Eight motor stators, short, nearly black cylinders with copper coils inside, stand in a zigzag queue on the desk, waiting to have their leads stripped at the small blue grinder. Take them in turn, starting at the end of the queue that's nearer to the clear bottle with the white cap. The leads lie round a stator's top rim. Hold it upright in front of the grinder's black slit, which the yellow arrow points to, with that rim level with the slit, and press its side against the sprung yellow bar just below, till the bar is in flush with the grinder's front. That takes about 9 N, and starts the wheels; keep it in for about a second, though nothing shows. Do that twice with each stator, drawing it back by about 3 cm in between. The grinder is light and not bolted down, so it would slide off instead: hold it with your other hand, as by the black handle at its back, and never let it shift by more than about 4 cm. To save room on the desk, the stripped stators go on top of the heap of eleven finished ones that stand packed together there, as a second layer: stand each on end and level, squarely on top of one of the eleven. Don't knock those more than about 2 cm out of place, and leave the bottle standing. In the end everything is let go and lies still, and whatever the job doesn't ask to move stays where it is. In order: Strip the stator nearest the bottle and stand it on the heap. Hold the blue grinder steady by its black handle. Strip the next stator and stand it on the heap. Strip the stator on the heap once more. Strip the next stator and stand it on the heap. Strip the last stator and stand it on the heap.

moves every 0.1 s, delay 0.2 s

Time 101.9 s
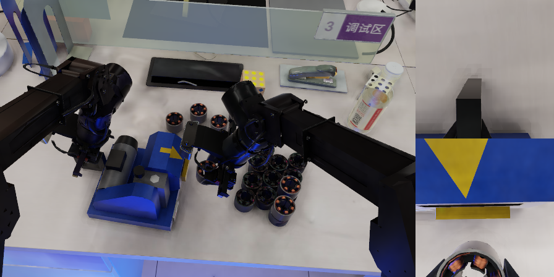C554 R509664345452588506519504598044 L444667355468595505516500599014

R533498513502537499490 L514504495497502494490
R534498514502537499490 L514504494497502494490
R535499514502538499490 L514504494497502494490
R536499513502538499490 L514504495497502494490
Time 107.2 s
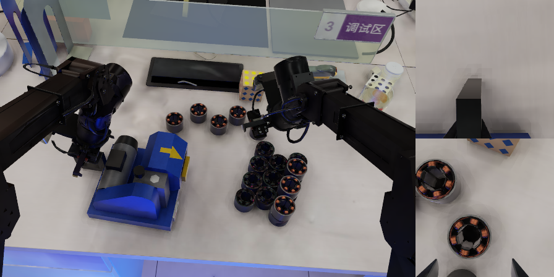C554 R543665379486588545595499532056 L444667355468595505516500599014

R498502500 L514504495497502494490
R498502500 L514504494497502494490
R498502500 L514504495497502494490
R497502500 L514504495497502494490
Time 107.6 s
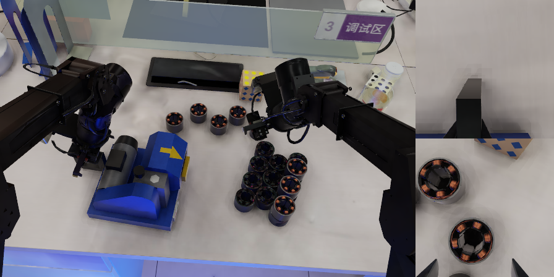C554 R543666379483588545593499536056 L444667355468595505516500599014

R498502500 L514504494497502494490
L514504495497502494490
L514504495497502494490
L514504494497502494490
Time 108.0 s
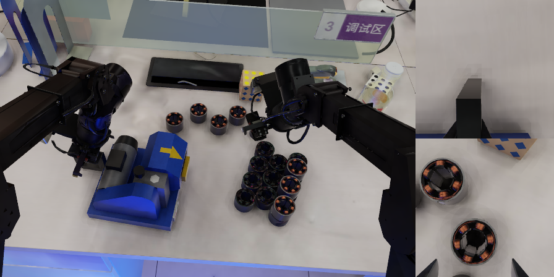C554 R542667379482588544593500537056 L444667355468595505516500599014

L514504495497502494490
R497505505 L514504495497502494490
R494510511 L514504494497502494490
R494517512 L514504495497502494490
R494519510 L514504495497502494490
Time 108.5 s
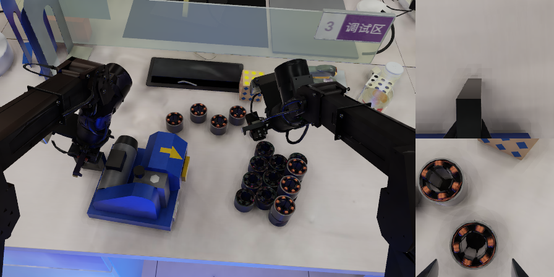C554 R542668380482588544593501537056 L444667355468595505516500599014

R496517506 L514504494497502494490
R497514503 L514504495497502494490
R499507502501501500472 L514504495497502494490
R499502501501501500472 L514504494497502494490
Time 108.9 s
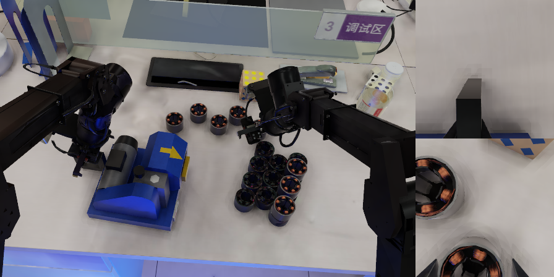C554 R540676383482588543593501537056 L444667355468595505516500599014

R499499501501501499484 L514504495497502494490
R500499501501501499486 L514504495497502494490
R500499501501501500486 L514504494497502494490
R499499501501501500486 L514504495497502494490
R500491501500500500490 L514504495497502494490
R500484501 L514504494497502494490
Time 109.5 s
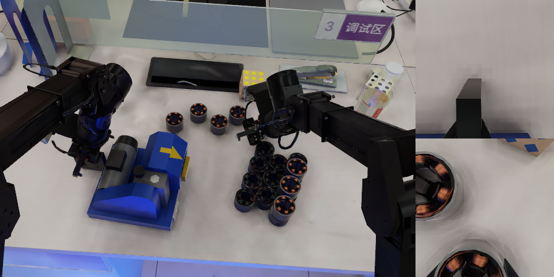C554 R540677383482588544593501537043 L444667355468595505516500599014

R497474499500491500490 L514504495497502494490
R495464499501483500490 L514504495497502494490
R481465490502477501490 L514504494497502494490
R471472483502475501490 L514504495497502494490
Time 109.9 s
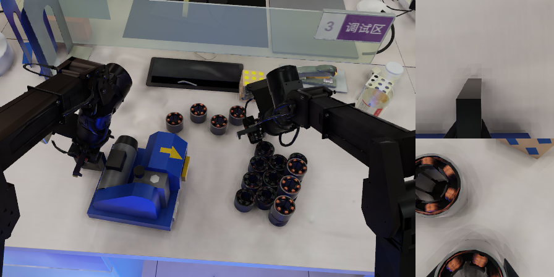C554 R539674382480589541591500542043 L444667355468595505516500599014

R463482468500470501490 L514504495497502494490
R460486458500466502490 L514504494497502494490
R465489451500465502490 L514504495497502494490
R469492448501465502490 L514504495497502494490
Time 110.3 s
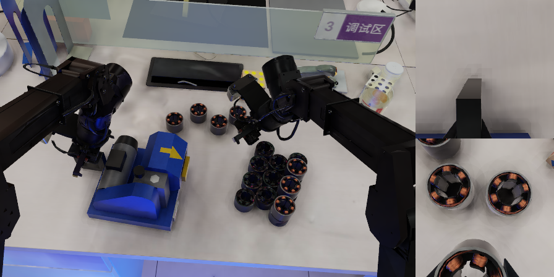C554 R530666375468589533573501569043 L444667355468595505516500599014

R470493446501466502490 L514504494497502494490
R470493447501466502490 L514504495497502494490
R471493458501472502490 L514504495497502494490
R472494468500477503490 L514504494497502494490
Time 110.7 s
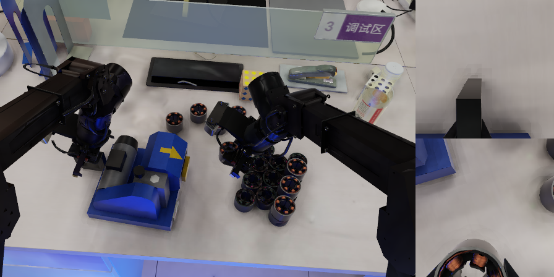C554 R519665355457589517538501592043 L444667355468595505516500599014

R478494483500487503490 L514504495497502494490
R482494492499494502490 L514504495497502494490
R489494498 L514504494497502494490
R495496498 L514504495497502494490
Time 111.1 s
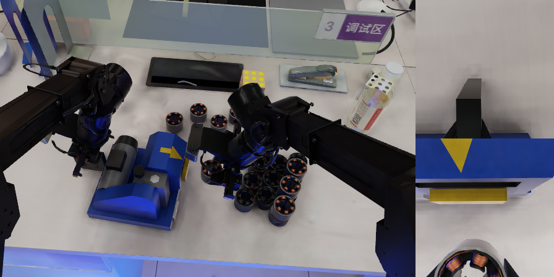C554 R510665345453588507515500599043 L444667355468595505516500599014

R499497498 L514504495497502494490
R499497499 L514504494497502494490
R499497499 L514504495497502494490
R499497499 L514504495497502494490
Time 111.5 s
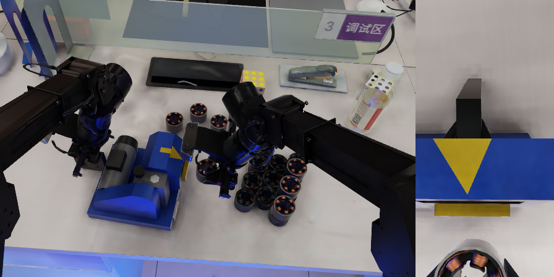C554 R508664345453588506514500599043 L444667355468595505516500599014

R499497498 L514504494497502494490
R498498498 L514504495497502494490
R498498499 L514504495497502494490
L514504494497502494490
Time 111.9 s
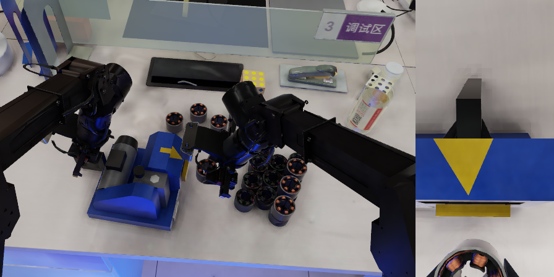C554 R508664345453588505514501599043 L444667355468595505516500599014

L514504495497502494490
L514504495497502494490
L514504494497502494490
R494501502 L514504495497502494490
